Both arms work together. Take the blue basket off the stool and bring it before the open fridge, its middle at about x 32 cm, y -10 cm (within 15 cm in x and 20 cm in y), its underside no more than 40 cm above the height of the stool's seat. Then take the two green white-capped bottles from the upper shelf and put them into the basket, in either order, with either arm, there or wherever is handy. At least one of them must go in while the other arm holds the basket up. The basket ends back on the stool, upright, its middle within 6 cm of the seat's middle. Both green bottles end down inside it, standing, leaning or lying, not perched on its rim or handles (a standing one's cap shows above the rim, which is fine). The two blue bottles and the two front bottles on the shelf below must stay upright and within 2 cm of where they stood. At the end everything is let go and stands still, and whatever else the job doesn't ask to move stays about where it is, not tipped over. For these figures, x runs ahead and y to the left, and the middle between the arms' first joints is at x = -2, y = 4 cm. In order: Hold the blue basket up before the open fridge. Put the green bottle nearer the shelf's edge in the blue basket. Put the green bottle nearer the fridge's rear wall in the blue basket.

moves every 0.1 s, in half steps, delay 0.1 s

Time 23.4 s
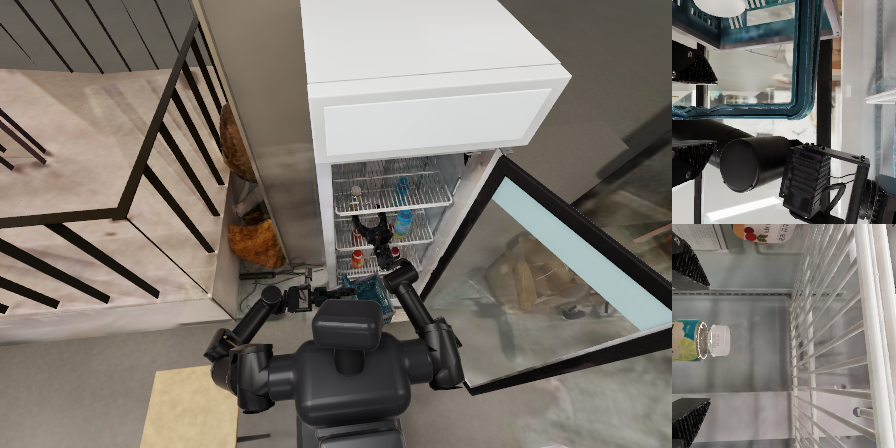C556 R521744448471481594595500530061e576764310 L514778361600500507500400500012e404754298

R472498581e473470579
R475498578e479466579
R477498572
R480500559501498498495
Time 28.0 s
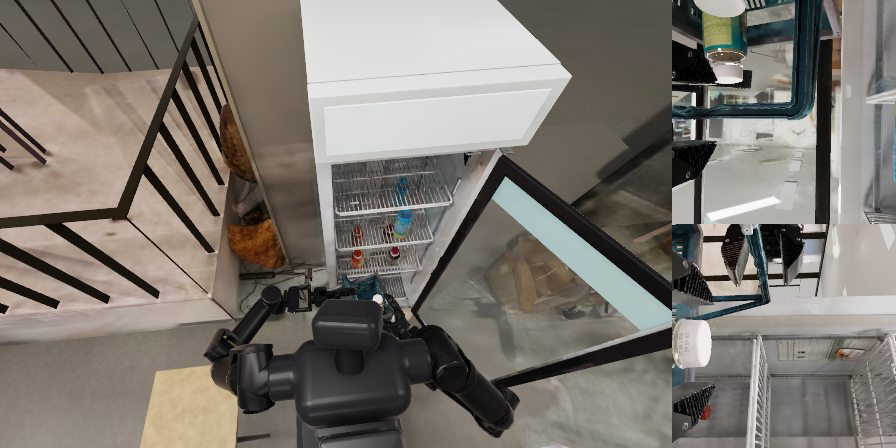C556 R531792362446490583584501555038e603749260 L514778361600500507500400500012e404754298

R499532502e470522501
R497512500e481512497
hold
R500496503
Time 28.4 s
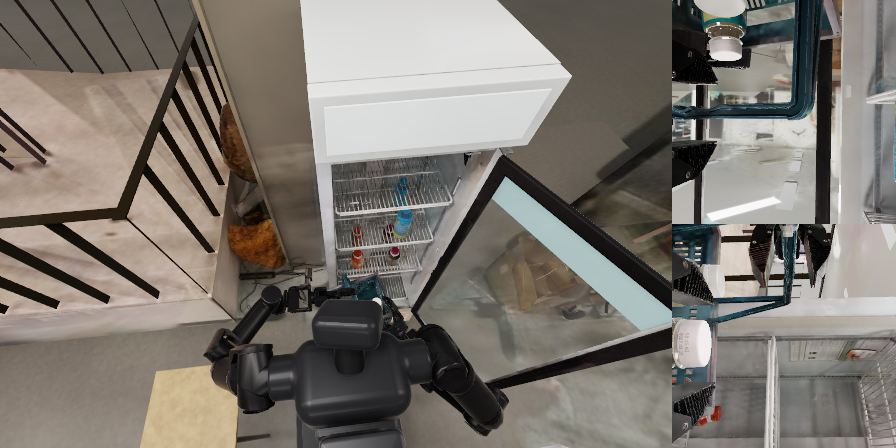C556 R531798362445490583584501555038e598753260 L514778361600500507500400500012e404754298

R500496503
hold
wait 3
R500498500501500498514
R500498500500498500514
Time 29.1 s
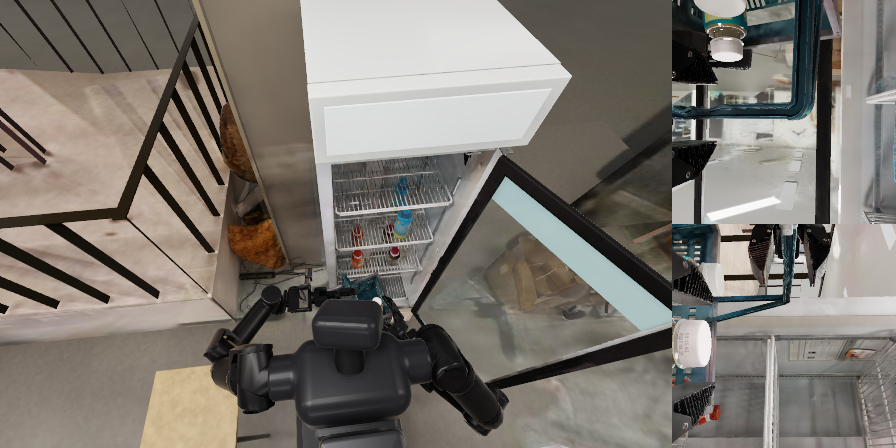C556 R531798362445490583584500555038e598753260 L514778361600500507500400500012e404754298

R500498500500500500512
R501502498500500500506 L501494498
R504502495 L501494498
R504506495 L500496500
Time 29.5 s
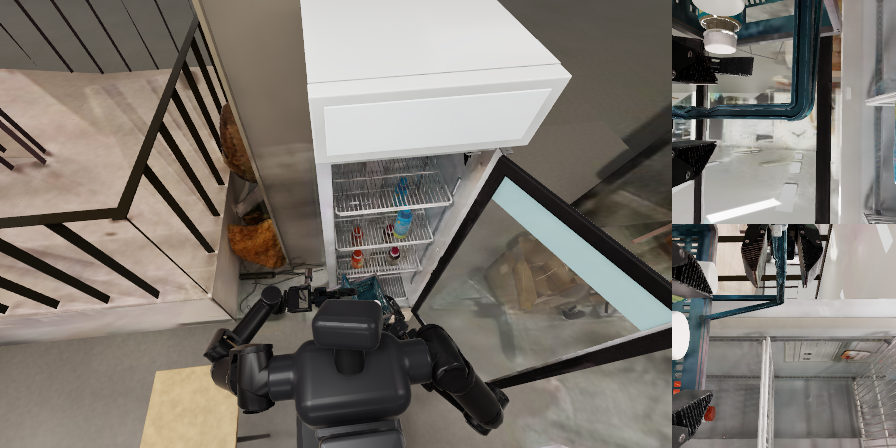C556 R531796362445488583583499555050e599753261 L514779361600501507501400500012e404754298

R516498474
R531492453
R545474439 L500496500
R552456434 L500496500
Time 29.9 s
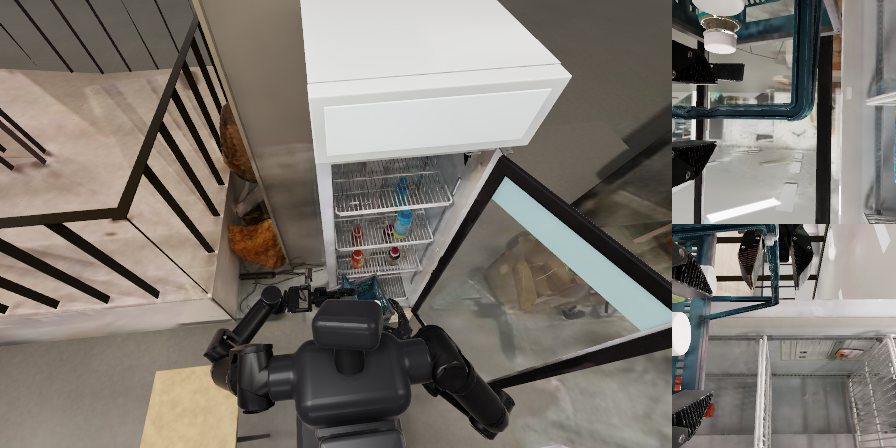C556 R536794357445488583584500555050e602749258 L514779361600501507501400500012e404754298

R545458446
R532470459 L500496500
R516486477 L500496500
R505500491 L500496500
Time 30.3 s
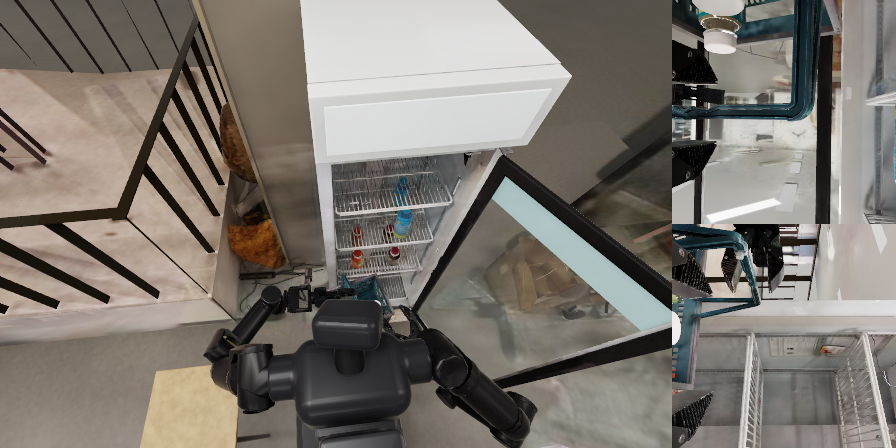C556 R544785348445488583583500555050e609739253 L514779361600501507501400500012e404754298

R500504497
R500504497
R501506498
R500506497
R500506497
R500506497
R500506497
R500506497
R501506498
R501504498
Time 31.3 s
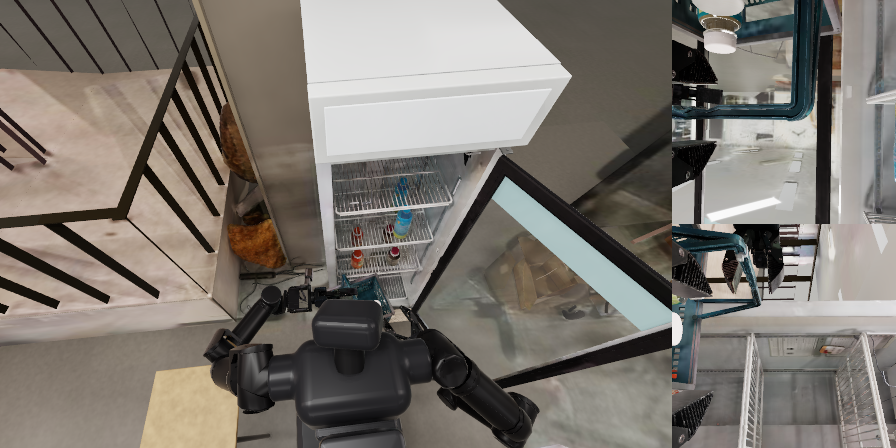C556 R544785347445488583583500555050e610738252 L514778361600500507500400500012e404754298

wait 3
L479500493500492500490
L456500487500484500490
L425506474499476502490
L407506467499470502490
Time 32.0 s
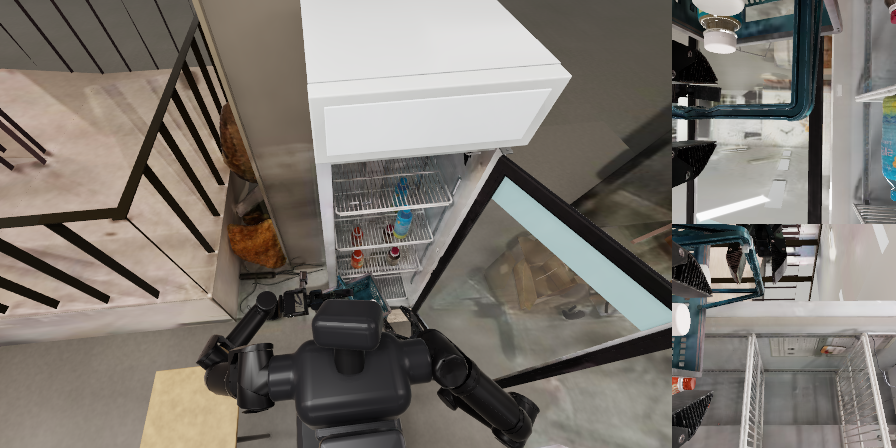C556 R544785347445489583583500555050e610738252 L508778359599500515500400500012e399752290

L391506459499464502490
L382508454499458502490
L377510448497458503490
L378512446497460503490
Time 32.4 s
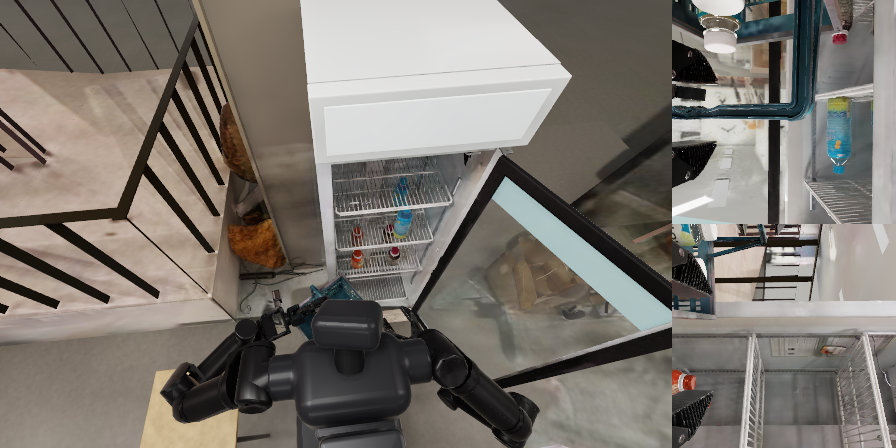C556 R544786347445489583583500555050e610738252 L484777353590499543499400499012e384738268

L380512444497462503490e460388433
L381514443496462505490e471394447
L381514440495460503490
L384512440496460502490
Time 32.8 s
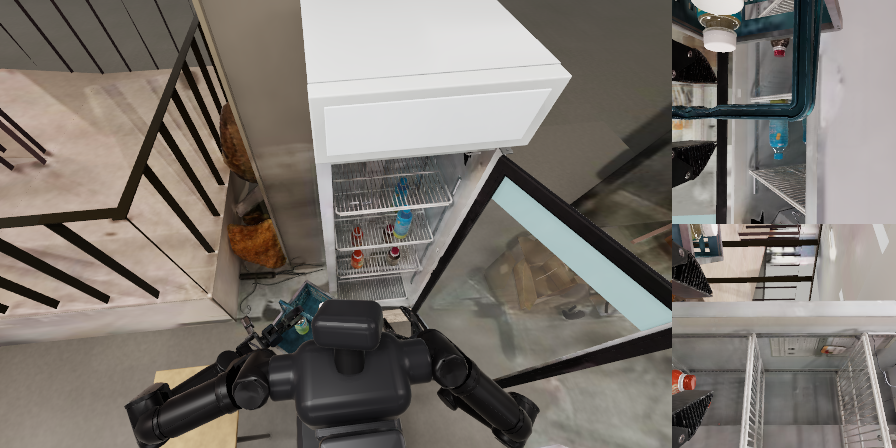C556 R544786347445489583583500555050e610738252 L457777345572499569499400499012e377716253

L387512435497462503490
L383508437497460503490
L381508440499458504490
L381508440499458504490e558474411
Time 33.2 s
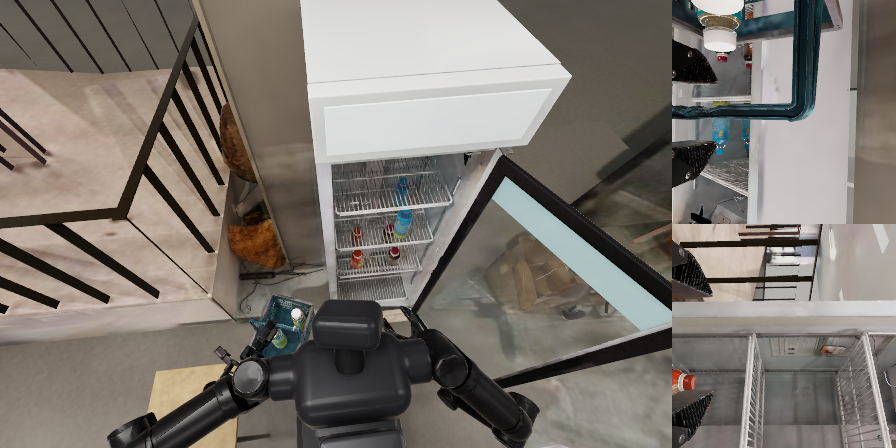C556 R544786347445489583583500555050e610738252 L436778335551499586498400500012e380706239

L383508437497458503490e562478419
L385506436497458503490
L387506435499458504490
L390508432499458504490
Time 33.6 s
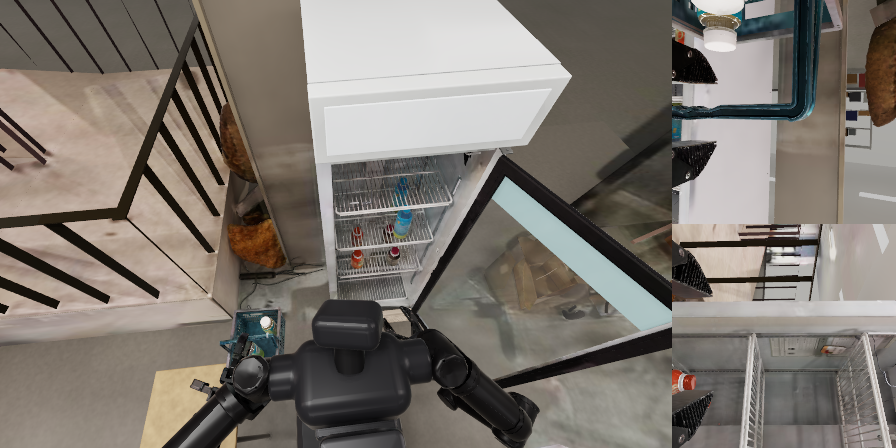C556 R544786347445489583583500555050e610738252 L407778322516500599499400500012e393701222

L391508428499458502490
L392506426499460502490e560498456
L396506422497460503490e564502457
L396506422497456503490
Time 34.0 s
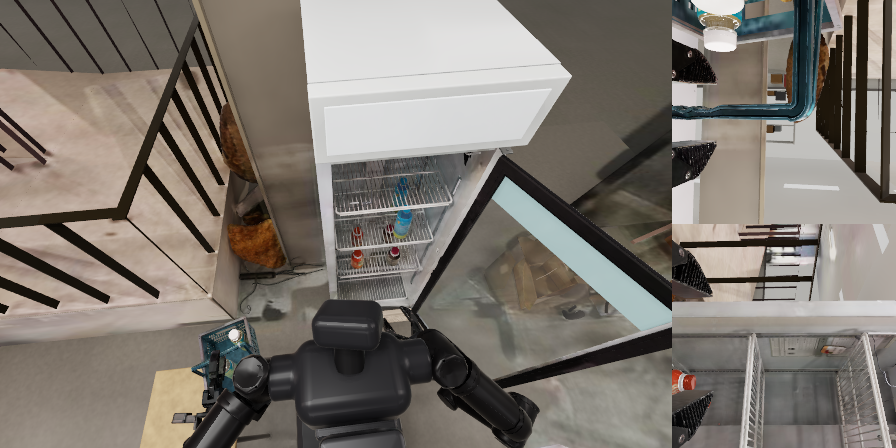C556 R544786347445489583583500555050e610738252 L383779307484500599499400500012e403699213

L400506420497456503490
L403504420499458502490
L400504417499458504490
L400504417499458504490
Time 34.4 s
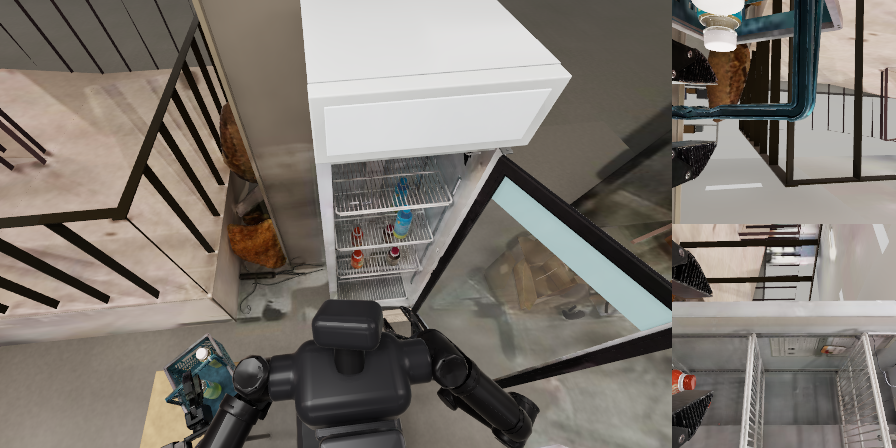C556 R544786347445489583583500555050e610738252 L361779290451501587498400500012e413700208

L408506423497462503490e543522486
L415508430496464502490e536526488
L440522453499476502490
L461536475497488503490
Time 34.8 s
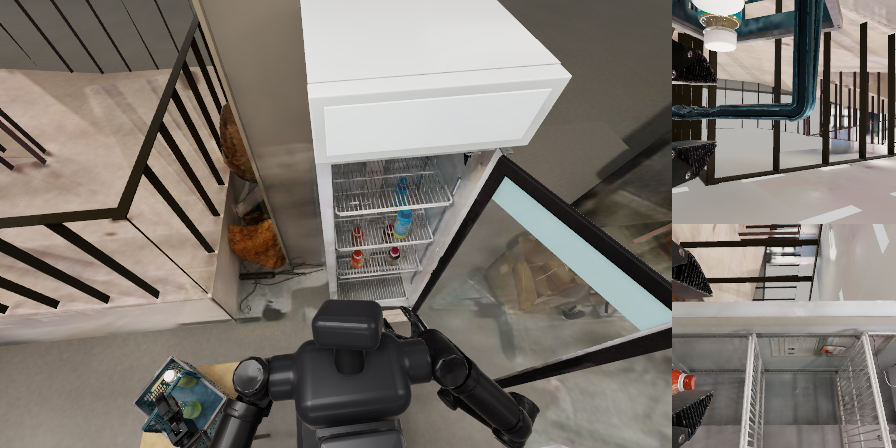C556 R544786347445489583583500555050e610738252 L342781274428501569499400500012e420705205

L484542494
L496538502
L502532504
L504528508
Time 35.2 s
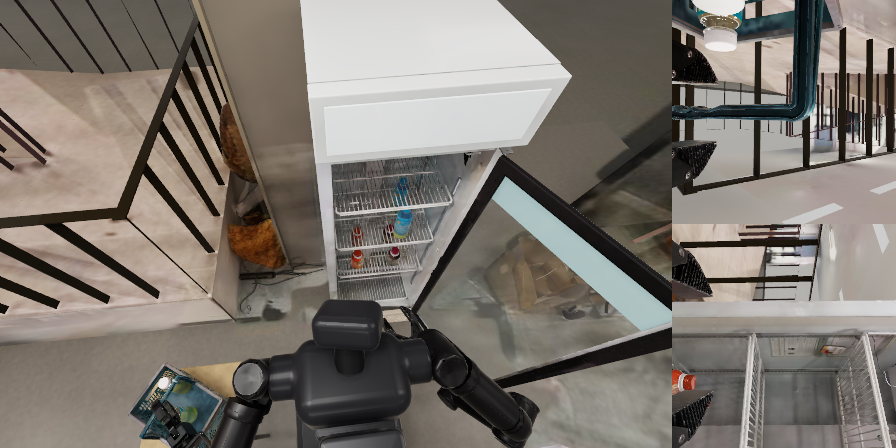C556 R544786347445489583583500555050e610738252 L338788271424500566499400500012e419712207

L504516508
L503508505
L505506504
L505506504
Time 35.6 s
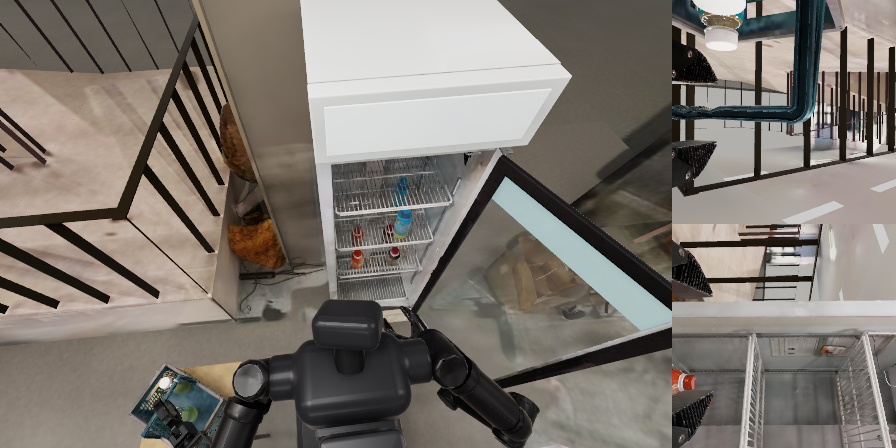C556 R544786347445489583583500555050e610738252 L338790272425499566500400499012e419714208

L503506503
L503506503
L505506504
L505506504
L503506503
L503506503
L505506504497504500530
L506506502497504500530
L504508501496504499526
L507514501494504498512
L522512489494504498505
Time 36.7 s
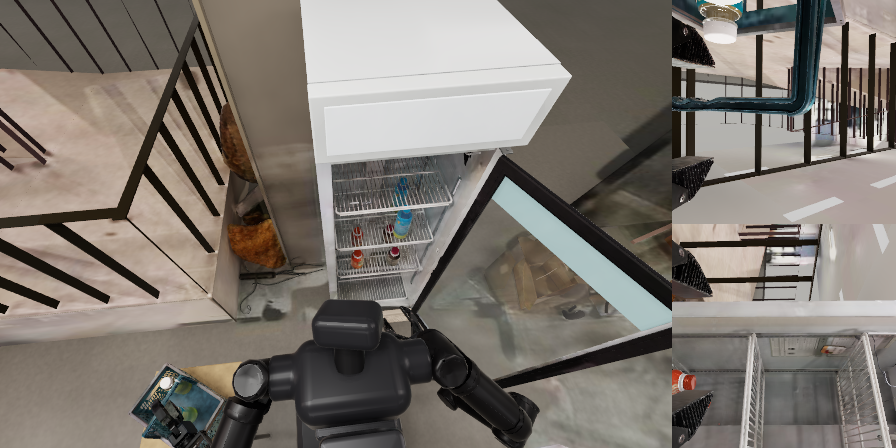C556 R544786347445489583583500555050e610738252 L338789272425498566501400497039e419714208

L536510478494504498500
L558512462493504496505
L568510455493504496500
L571510452493504496506
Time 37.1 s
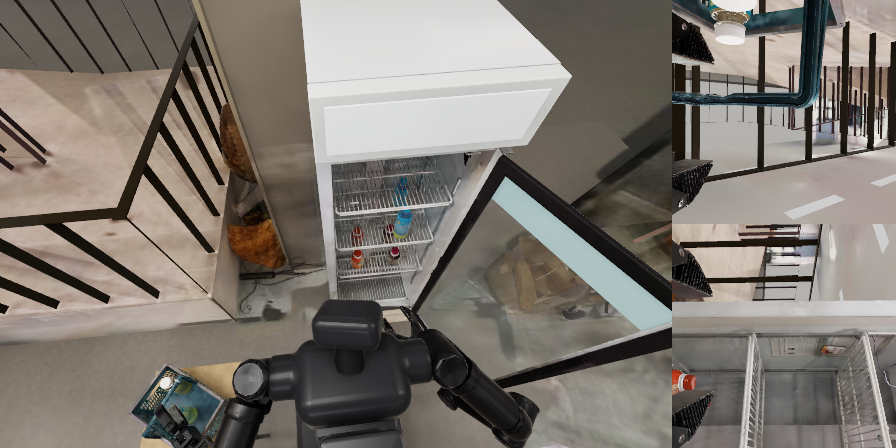C556 R544786347445489583583500555050e610738252 L345788268425497566501400497044e422711206

L568510455494504498500
L555512465493504496500e505476494
L543514473493502496500e491478498
L526514488493504496500
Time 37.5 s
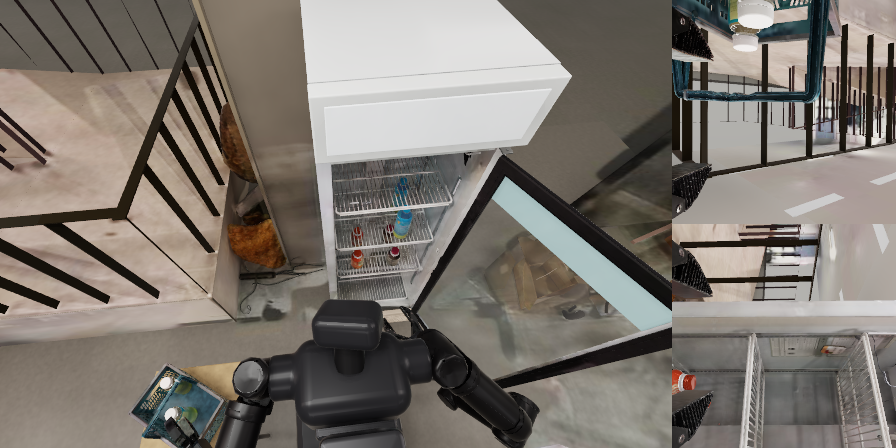C556 R544786347445489583583500555050e610738252 L355786260425497566502400497048e427707204

L517516496493504496500
L510514500494504498500
L510514500494504498500
L508514499495504496500
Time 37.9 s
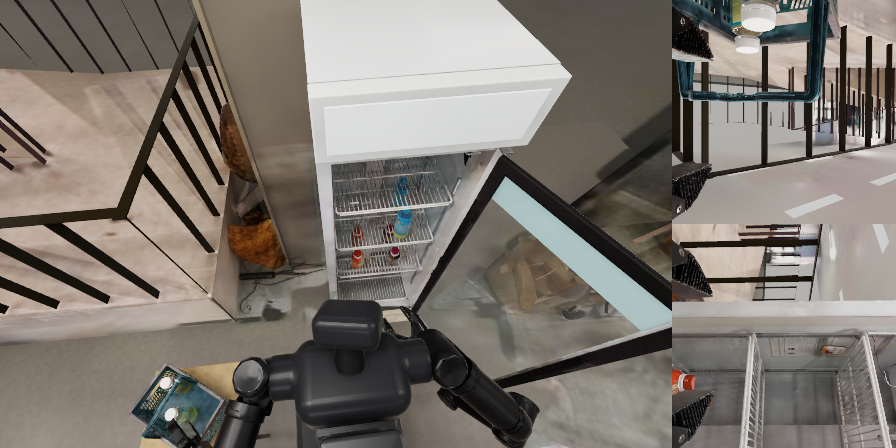C556 R544786347445489583583500555050e610738252 L357786259425497566501400498048e426706204

L508514499495504496500
L508514499494504498500
L508514499494504498500
L508514499494504498500
L508514499494504498500
L508514499494504498500
L508514499494504498500
L508514499494504498500
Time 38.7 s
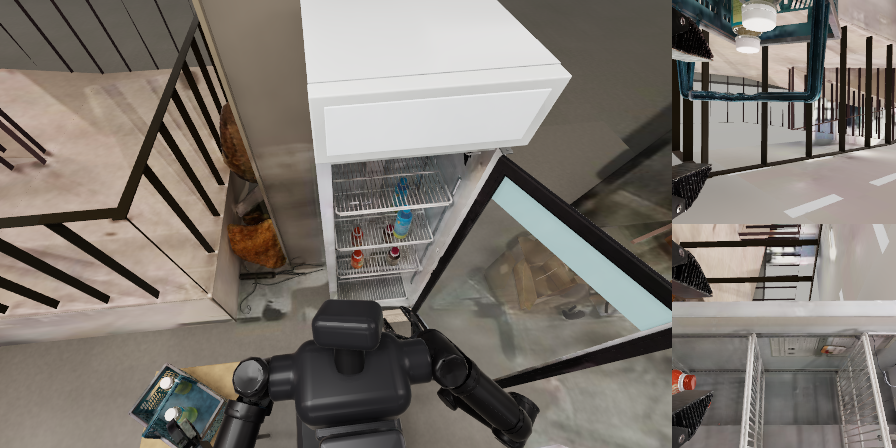C556 R544786347445489583583500555050e610738252 L357786259425498566501400498048e426706204

L506512499494504498500
L503508500
L501504498
L503504500
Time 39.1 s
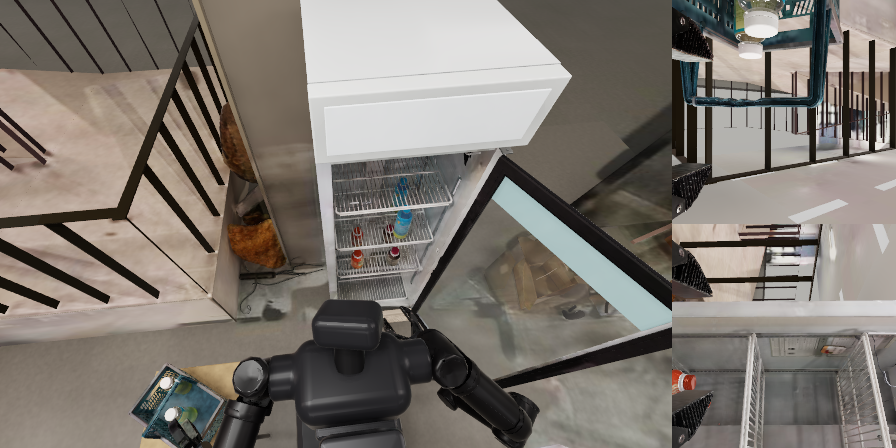C556 R544786347445489583583500555050e610738252 L358788259426499567500400500048e426706204

L503502500
hold
hold
hold
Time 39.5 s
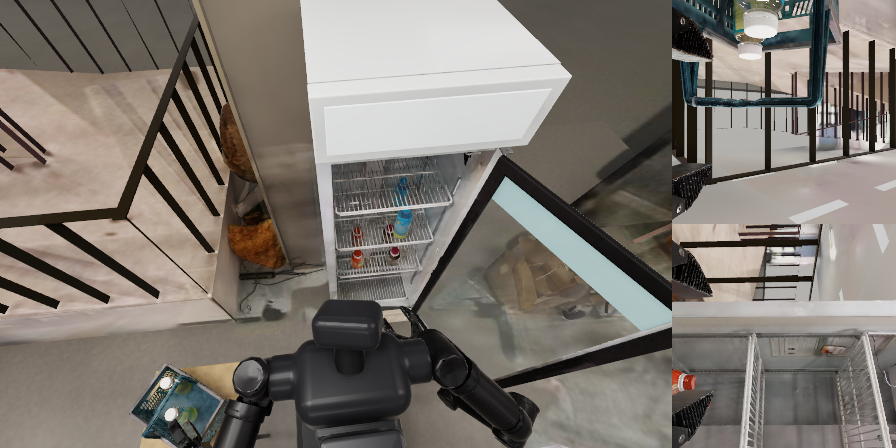C556 R544786347445489583583500555050e610738252 L358788259426500567500400500048e426705204

hold
hold
hold
hold
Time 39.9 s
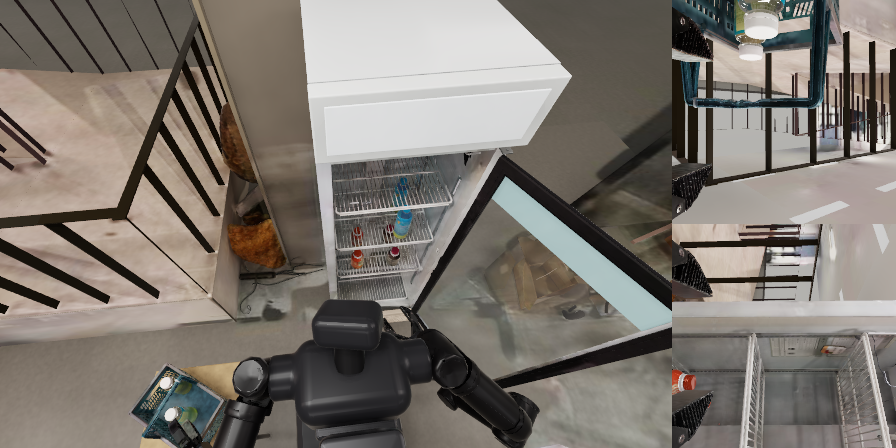C556 R544786347445489583583500555050e610738252 L358788259426500567500400500048e426705204

hold
hold
hold
hold
